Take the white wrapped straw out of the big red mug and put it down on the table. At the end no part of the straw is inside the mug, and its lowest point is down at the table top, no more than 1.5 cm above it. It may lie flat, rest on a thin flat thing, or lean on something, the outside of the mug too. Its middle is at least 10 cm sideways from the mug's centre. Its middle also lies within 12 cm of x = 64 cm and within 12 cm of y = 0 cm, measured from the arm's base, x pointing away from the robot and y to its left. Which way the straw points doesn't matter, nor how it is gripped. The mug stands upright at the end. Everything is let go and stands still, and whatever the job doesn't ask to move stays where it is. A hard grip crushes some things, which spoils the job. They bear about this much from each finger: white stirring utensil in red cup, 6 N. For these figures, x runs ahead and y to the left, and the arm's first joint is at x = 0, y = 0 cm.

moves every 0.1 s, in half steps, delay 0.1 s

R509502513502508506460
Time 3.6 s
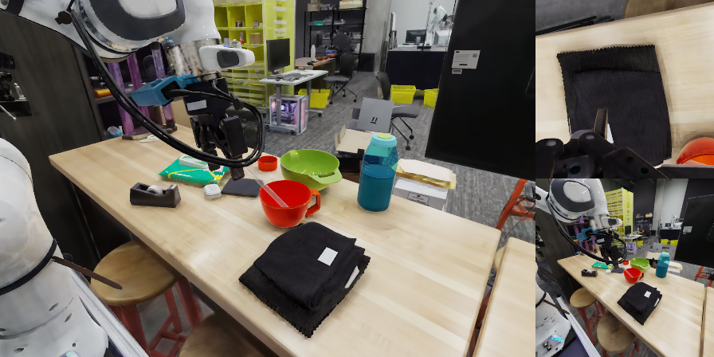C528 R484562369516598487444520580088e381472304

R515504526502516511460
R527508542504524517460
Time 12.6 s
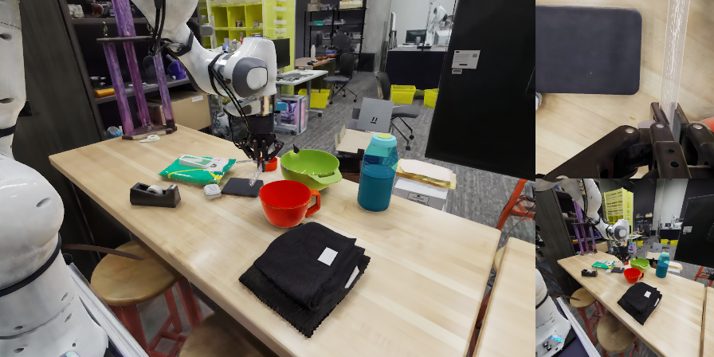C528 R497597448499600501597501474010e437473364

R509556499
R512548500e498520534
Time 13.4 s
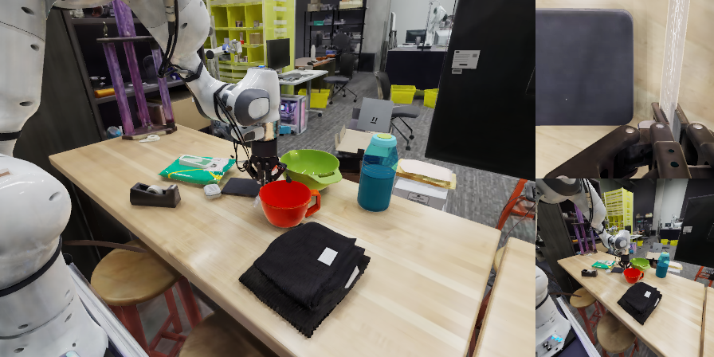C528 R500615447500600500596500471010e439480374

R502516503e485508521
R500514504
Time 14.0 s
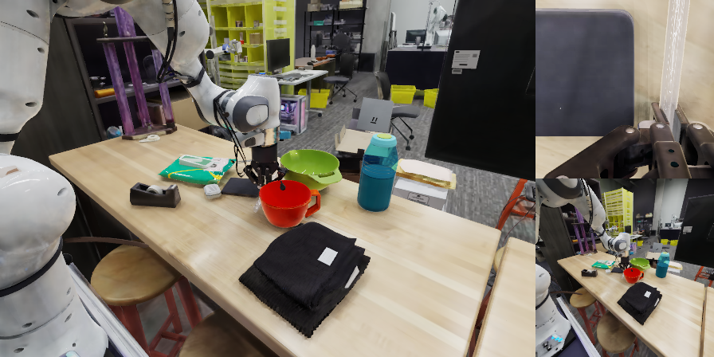C528 R500618447500600500596500471010e438482377

Re492500505
hold
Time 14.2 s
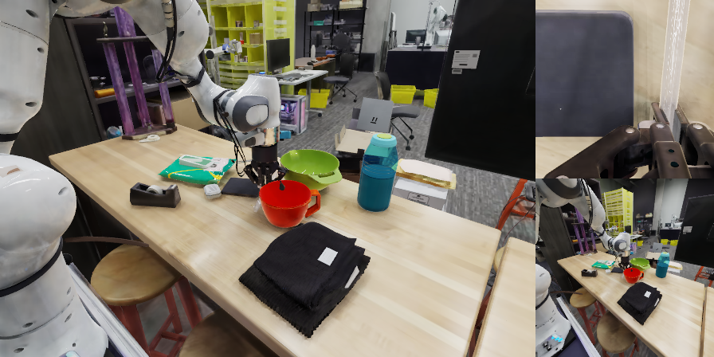C528 R500618447500600500596500471010e437482377

hold
hold
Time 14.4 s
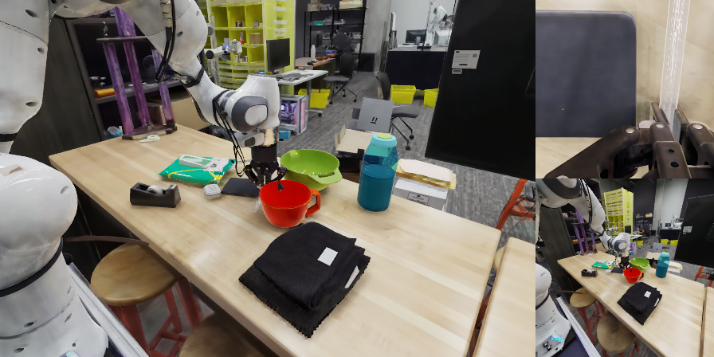C528 R500618447500600500596500472010e437482377

hold
hold
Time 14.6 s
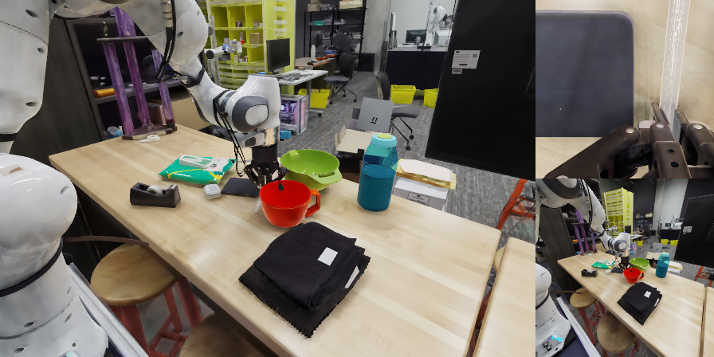C528 R500618447500600500596500472010e437482377

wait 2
R500500500500500500511
R500498500500500500511
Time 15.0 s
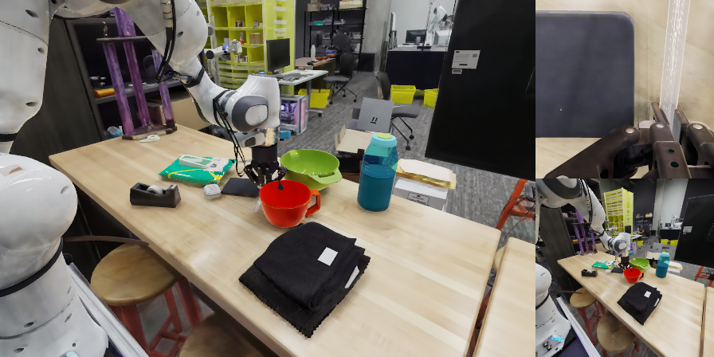C528 R500618448500600500596500472011e437482378

R500486500500500500508
R500474500
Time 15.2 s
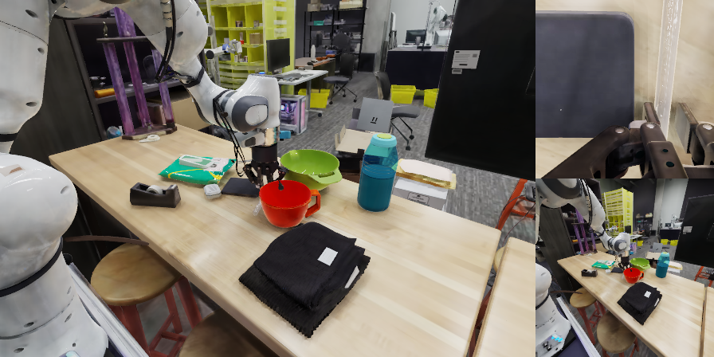C528 R500618448500600500596500472021e437482377

R499440498
R498418497e470468467
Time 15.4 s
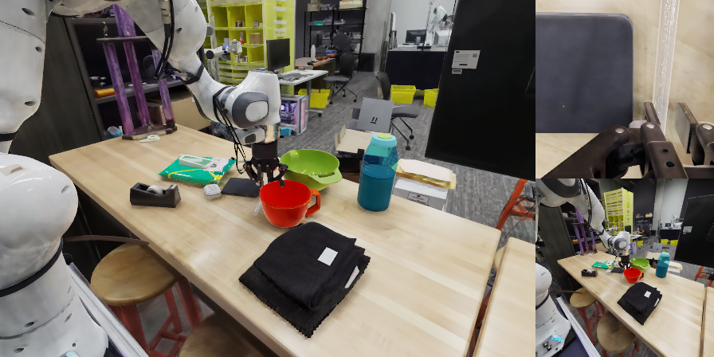C528 R500614448500600500596500472021e436480376

R496406498500502500540e469464463
R493412500500500500540
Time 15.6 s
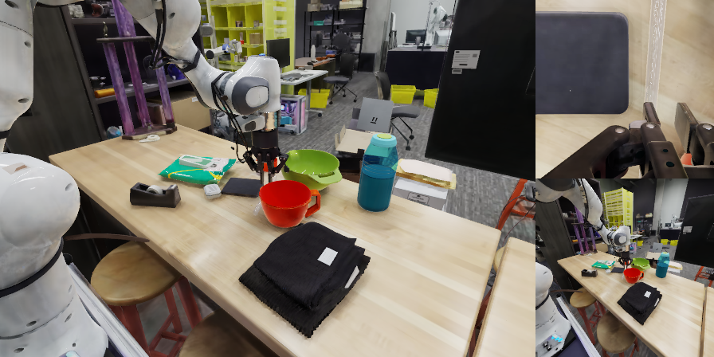C528 R500605448500600500596500472022e434477372

R498432497500500500540
R503442493500500500540
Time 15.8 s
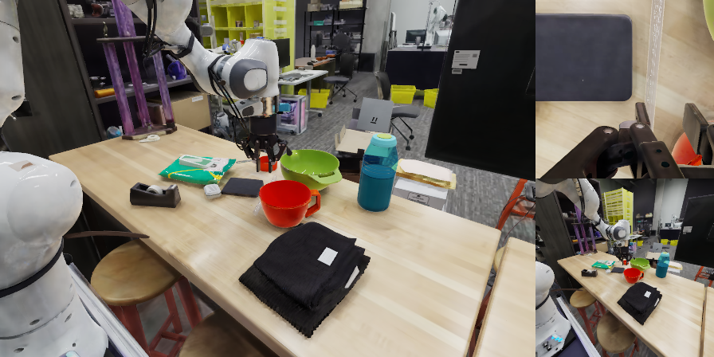C528 R500598448500600501596500472034e431474369

R499472498500500500540
R497494499498502501536
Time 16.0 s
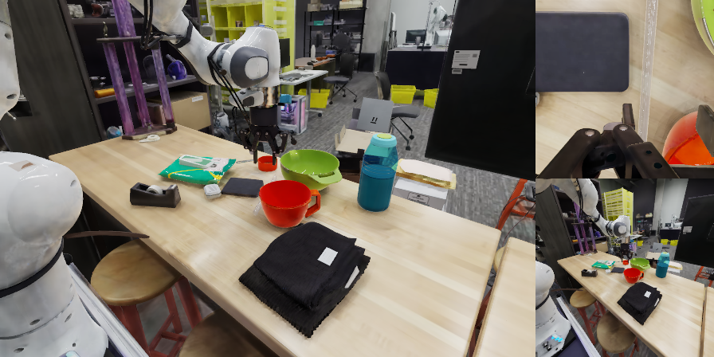C528 R500591448500600501596500472058e431472366

R499506498500500500526
R500502500500500500516
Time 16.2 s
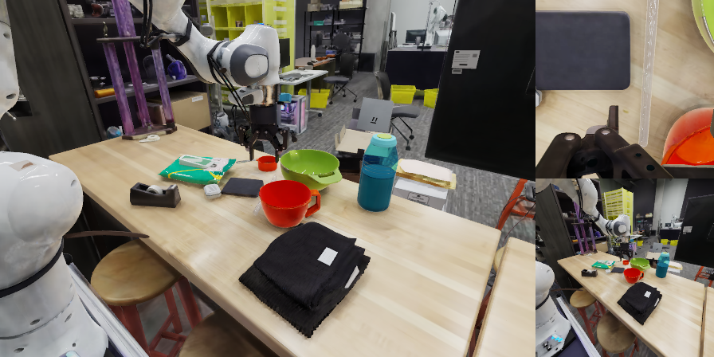C528 R500591448500600500596500471078e431472366

R500498500500500500506
hold
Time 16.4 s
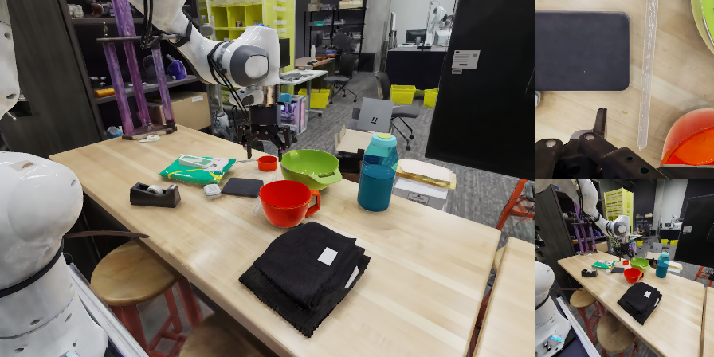C528 R500591448500600500596500472088e431472366

hold
hold
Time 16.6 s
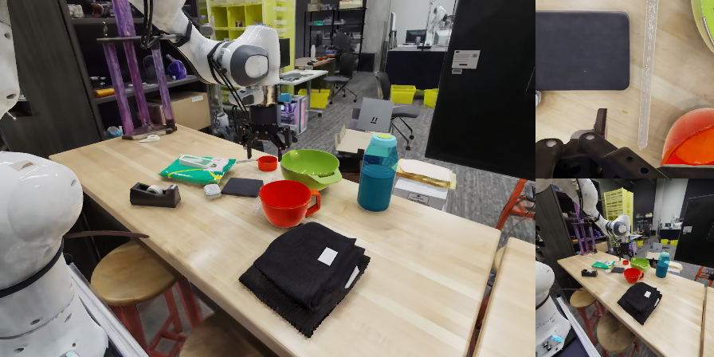C528 R500591448500600500596500472088e431472366

hold
hold
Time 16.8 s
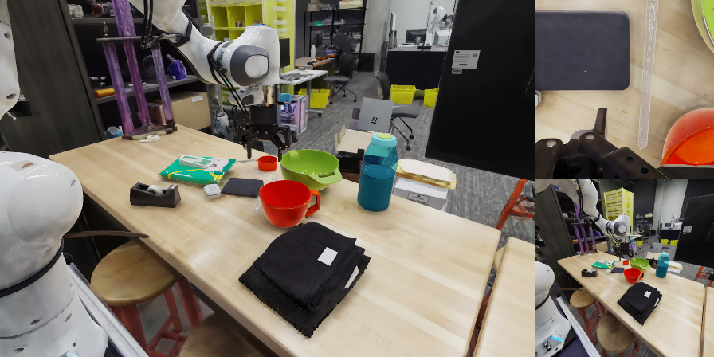C528 R500591448500600500596500472088e431472366

hold
hold
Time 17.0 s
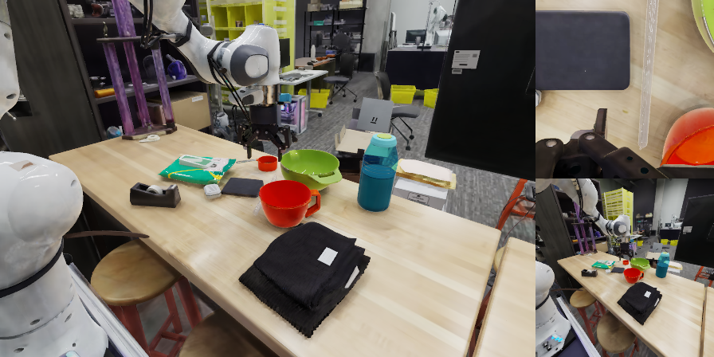C528 R500591448500600500596500472088e431472366

hold
hold
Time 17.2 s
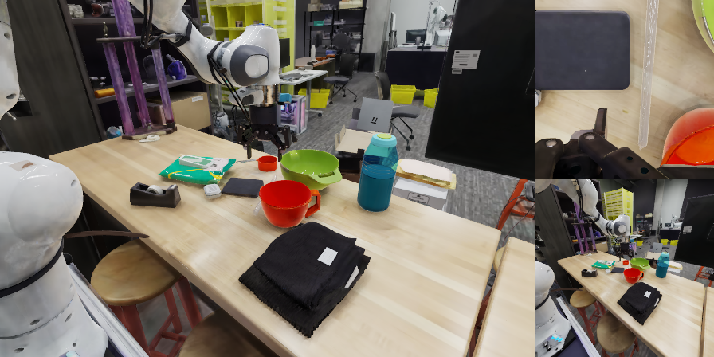C528 R500591448500600500596500472088e431472366

hold
hold
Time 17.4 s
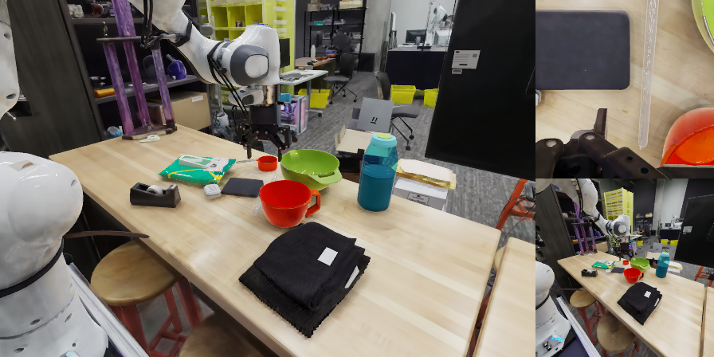C528 R500591447500600500596500472088e431472366

hold
hold
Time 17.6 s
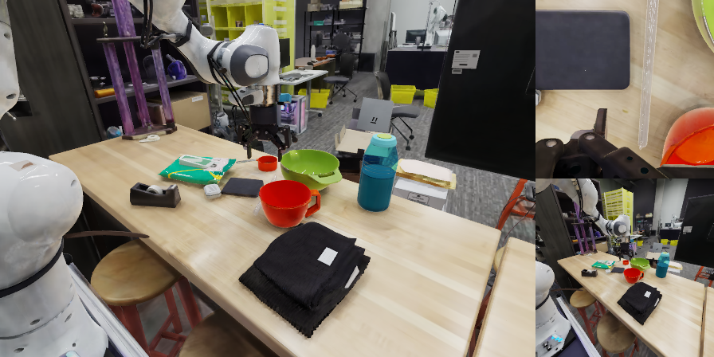C528 R500591447500600500596500472088e431472366

done
